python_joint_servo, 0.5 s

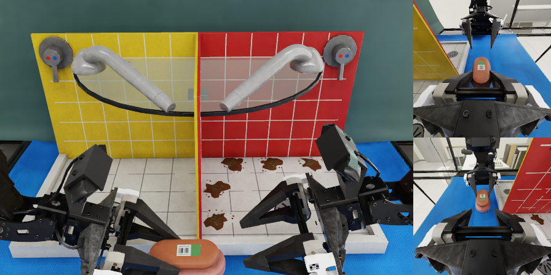R joints 12 0 57 17 -40 -10, -45 -54 130, 0 95 -31, 100 0 1, 61. L joints -13 7 57 -17 -45 8, -46 47 105, 1 -94 -33, -100 -1 -1, 44. Camera -407 -1 508, 85 1 -52, 0 -100 0
right.servo_j([0.213, 0.007, 0.998, 0.304, -0.697, -0.172])
right.gripper.move(0.061)
left.servo_j([-0.221, 0.121, 0.986, -0.298, -0.783, 0.143])
left.gripper.move(0.044)

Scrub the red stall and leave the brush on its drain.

right.gripper.move(0.063)
left.servo_j([-0.194, 0.162, 0.918, -0.272, -0.736, 0.140])
left.gripper.move(0.000)
